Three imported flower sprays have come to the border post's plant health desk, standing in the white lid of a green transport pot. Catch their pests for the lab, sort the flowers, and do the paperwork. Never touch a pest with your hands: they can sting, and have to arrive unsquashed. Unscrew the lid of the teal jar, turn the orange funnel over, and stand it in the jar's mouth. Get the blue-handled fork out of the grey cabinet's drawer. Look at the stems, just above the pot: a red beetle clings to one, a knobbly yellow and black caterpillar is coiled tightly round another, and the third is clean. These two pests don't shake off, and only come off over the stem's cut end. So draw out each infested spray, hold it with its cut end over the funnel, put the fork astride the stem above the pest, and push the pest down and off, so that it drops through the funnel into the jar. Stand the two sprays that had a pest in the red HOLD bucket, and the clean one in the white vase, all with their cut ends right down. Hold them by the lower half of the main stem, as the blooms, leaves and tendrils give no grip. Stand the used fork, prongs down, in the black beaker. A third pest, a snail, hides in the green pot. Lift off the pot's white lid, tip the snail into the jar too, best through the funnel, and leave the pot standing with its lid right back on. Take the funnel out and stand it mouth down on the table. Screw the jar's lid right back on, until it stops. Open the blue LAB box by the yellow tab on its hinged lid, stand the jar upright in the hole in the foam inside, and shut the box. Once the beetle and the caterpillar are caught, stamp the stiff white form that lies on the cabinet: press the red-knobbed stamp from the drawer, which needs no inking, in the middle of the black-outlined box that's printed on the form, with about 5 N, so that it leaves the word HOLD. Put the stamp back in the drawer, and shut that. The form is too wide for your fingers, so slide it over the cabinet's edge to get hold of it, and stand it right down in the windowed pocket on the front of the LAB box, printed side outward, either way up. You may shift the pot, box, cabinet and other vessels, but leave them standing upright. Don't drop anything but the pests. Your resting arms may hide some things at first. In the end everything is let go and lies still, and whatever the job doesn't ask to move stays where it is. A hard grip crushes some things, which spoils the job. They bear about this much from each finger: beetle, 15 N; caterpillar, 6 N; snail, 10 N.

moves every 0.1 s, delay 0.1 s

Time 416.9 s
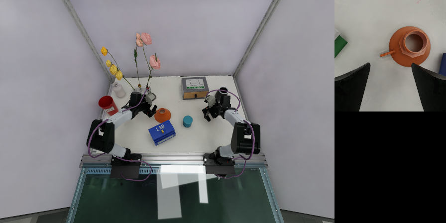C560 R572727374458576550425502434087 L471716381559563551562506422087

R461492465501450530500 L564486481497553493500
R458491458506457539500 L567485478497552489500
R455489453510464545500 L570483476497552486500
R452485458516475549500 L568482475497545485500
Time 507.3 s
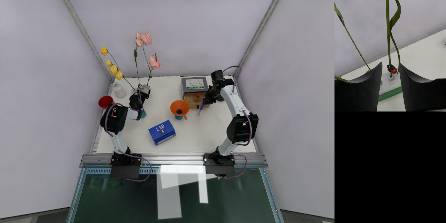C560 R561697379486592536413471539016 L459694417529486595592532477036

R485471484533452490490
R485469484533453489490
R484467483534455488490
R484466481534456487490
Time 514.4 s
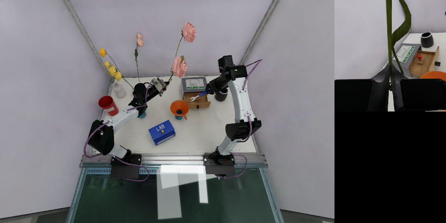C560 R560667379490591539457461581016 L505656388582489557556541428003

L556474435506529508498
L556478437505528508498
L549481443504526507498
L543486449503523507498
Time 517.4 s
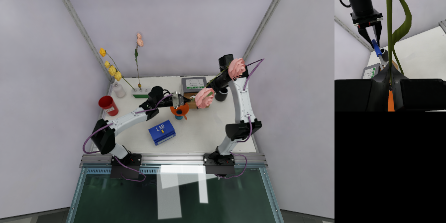C560 R559663380490590543458457580016 L533658357600500509508549413003

R481506489497501500490
R483504493500502500490
R484503493
R483501492
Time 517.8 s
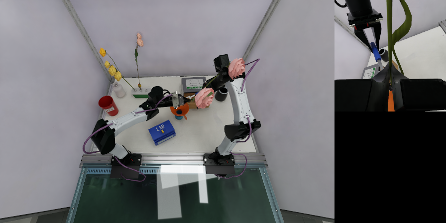C560 R554663378489590542458458580016 L533658357600500509508549413003

R484498492
R486498493
R484506498501499504490
R482514503500498504490
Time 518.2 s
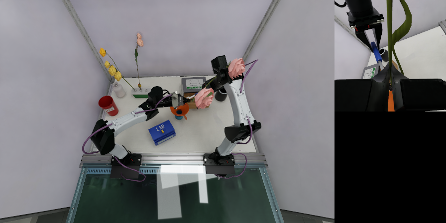C560 R553663377494589544459457580016 L532658356600500509508549413003

R480520506500498504490
R479520509501497504490
R482519513503498504490
R483518513503498504490
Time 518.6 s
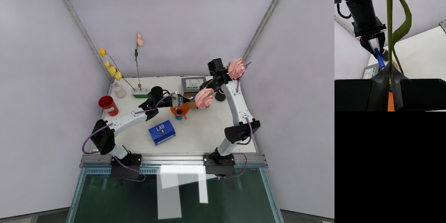C560 R551670379493591541458460581016 L532658357600500509508549413003

R483522514503498503490
R483526516502499503490
R483528516502499503490
R483526515502499503490
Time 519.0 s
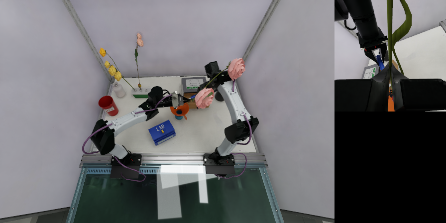C560 R549677382492591541458460581016 L532658357600500510508549413003

R483526515502499502490
R483527515
R483530515
R483532515
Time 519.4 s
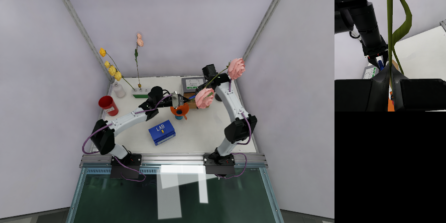C560 R547683384492591541458459581016 L532658357600500510509549413003

R484533515
R485532514
R486532514
R486532513
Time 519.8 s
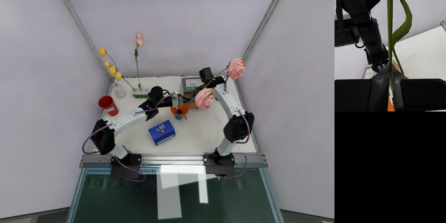C560 R544691387491590542458459581016 L532658357600500510509550414003

R486532513
R487532512
R489524509
R491517505 L500503500
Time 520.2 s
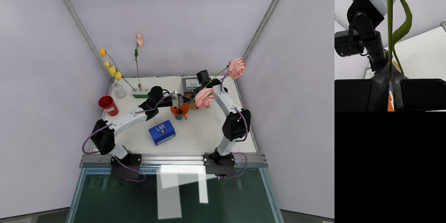C560 R542698391490590542458458581016 L533657357600499510509550414003

R493511502 L500503500
R494510500 L500503500
R494511498 L500502500
R494511497 L500502500
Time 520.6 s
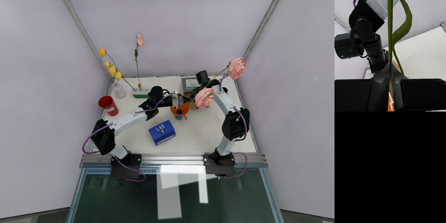C560 R542699392490590543459457580016 L533657357600499509508550414003

R502504498498498501490 L500502500
R509496499497496502490 L500502500
R517493501497497502490 L500502500
R522490503498497501490 L499502500
R521493502499497500490
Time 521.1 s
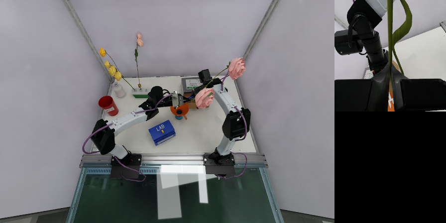C560 R544696393488589543460456580016 L533657357600499509508550414003

R518496500498495499490
R509499498498495499490
R503500498498495499490
R499504497498496499490
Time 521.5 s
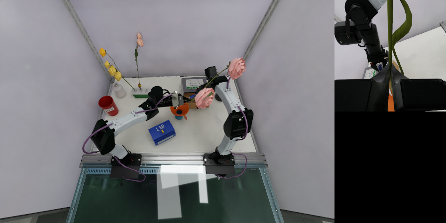C560 R551693395488589543460456580016 L533657357600499509508550414003

R497505496498496499490
R501509492497497498490
R504512487495498497490
R504512487495499497490
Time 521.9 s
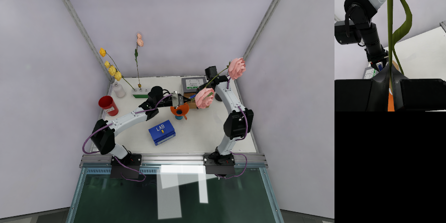C560 R551693394488590543459456580016 L533657357600499509508550414003

R504511488496499497490
R503510489496498498490
R502509490497498498490
R502507491497498498490
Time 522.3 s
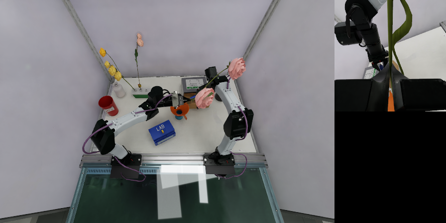C560 R551694393488590541459458581016 L533657357600499509508550414003

R502507491498498498490
R502507491498498498490
R502507492498498498490
R502507492498499498490
R502506492
R502506492
R502506492
R502506492
R502506492
R502505493
R501501496
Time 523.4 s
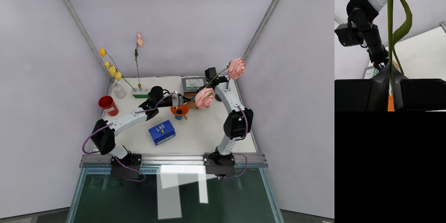C560 R552696392489592539458460582016 L533657357600499509508550414003

R501497498
R501496499
R501496499
R501496499
R501496499
R501496499
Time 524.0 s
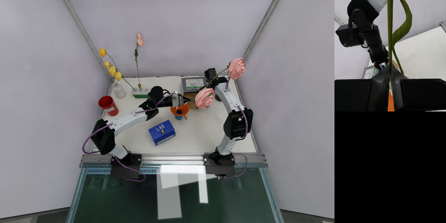C560 R552697391489592538458461582016 L533658357600500509508549413003

R501496499
R501497499
hold
hold
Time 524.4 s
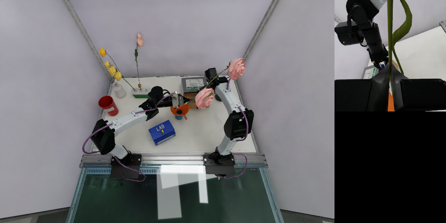C560 R552696391489591539458460581016 L533658357600500509508549413003

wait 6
R504489510501499502490 L501483499501502500498
R509477520502498503490 L501467497502503501498
R515470529503496503490 L500453499500498499498
R519470535503495502490 L499440502500492496498
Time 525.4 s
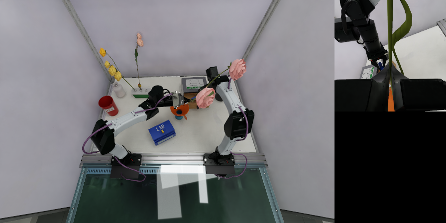C560 R554692393490591541457459580016 L533656356600502508506548412003

R514481512504486499490 L476459512499483495498
R507487489506477495490 L453480521497477494498
R494494469510465491490 L430493527496471493498
R485491461516457489490 L417500533496468492498
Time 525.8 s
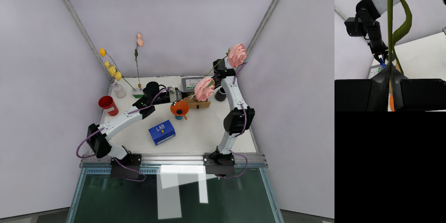C560 R561687397489589543448457574016 L526646357598498518517546413003

R482486465522452487490 L415496534497467490498
R481483472526451486490 L415491532498468489498
R482486479527450485490 L416495531497468490498
R484490480527451483490 L415501530495469491498
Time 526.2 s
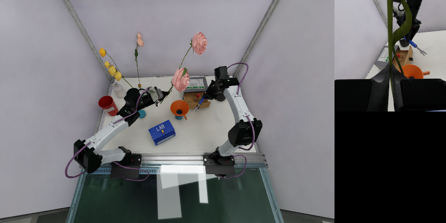C560 R559685382481585549418459540016 L499648365588495548546540420003

R486490481528452482490 L415502529495469491498
R486488481529452482490 L415503528495470491498
R487485481530454482490 L419502525495473492498
R488483481530455481490 L422502522495476492498
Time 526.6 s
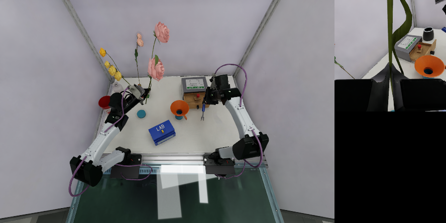C560 R557684372473579556404472493016 L472649373568491573571532438003

R489487478525461484490 L422496523495476492498
R489491476519466486490 L421492524496476491498
R490494487512477492490 L417492525496473491498
R490497497507485496490 L413490525497471491498
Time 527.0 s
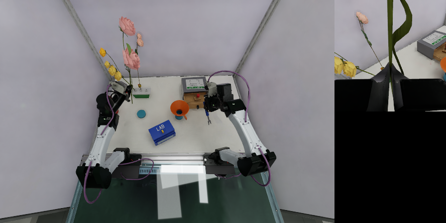C560 R556681362466571561410494457016 L445649380543490590589523460003

R491500504503491499490 L413488526498471491498
R491502505501494501490 L412485525498471492498
R490501505500495502490 L411484524499471492498
R490500505500495503490 L410483523499471492498
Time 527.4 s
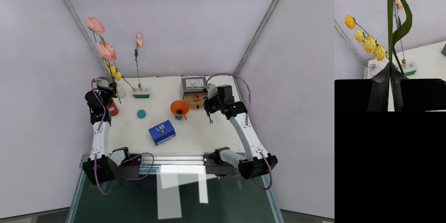C560 R557681361465571561413500451016 L419649387515494599598514486003

R495502504500498502490 L410484522499470493498
R500504503499500501490 L409485521499470493498
R500504503 L415488519499471494498
R499502504 L419490517499471494498
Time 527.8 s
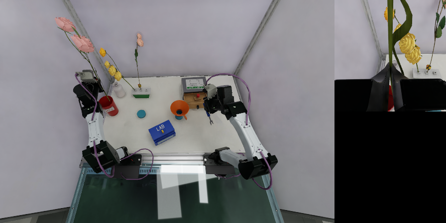C560 R557682360465571561413500450016 L393648394487497599599507513003

R497500504 L432492514501474496498
R497499505 L441492511503477498498
R497499505 L467506505503483499498
R497499505 L487517501503488500498
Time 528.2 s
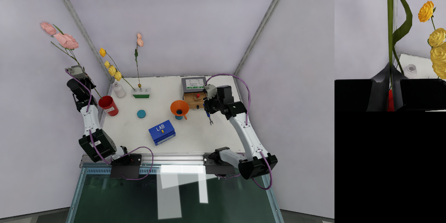C560 R557682360465572560413499450016 L375650399466503594594502534003

R497499505 L496510499504492501498
R497499505 L498504499504495502498
R497499505 L496486500506496503498
R498499505 L494478500507496504498
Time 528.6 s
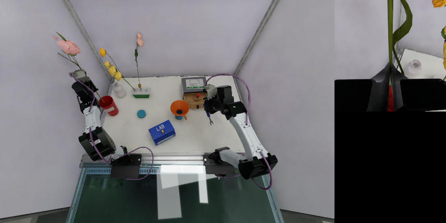C560 R557682360465572560413499450016 L374659399461507592592501540003

R498499504 L495480499506497504498
R498499504 L496482499506498504498
R497498504 L496482499506499504498
R497498504 L496482499506499504498
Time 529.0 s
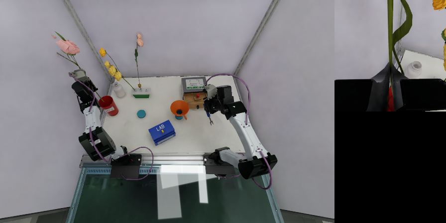C560 R557682360465572560413499450016 L374658399460506591592501540003

R497498504 L497482499505499504498
R497498504 L498483500505498504498
R497498504 L498483500505498504498
R497498503 L497483499505498504498
R497497503 L496483499505498504498
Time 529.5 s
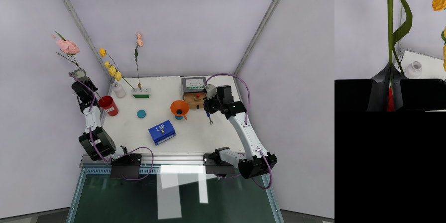C560 R557683361465572560413499450016 L374658399460505591592501540003

R498497502 L496483499505498504498
R498497502 L497483499505499504498
R498497502 L497483499505498504498
R498497502 L497483499505498504498
R498497502 L497483499505498504498
R498497502 L497483499505498504498
R498498502 L497483499505498504498
R499498501 L497483499505498504498
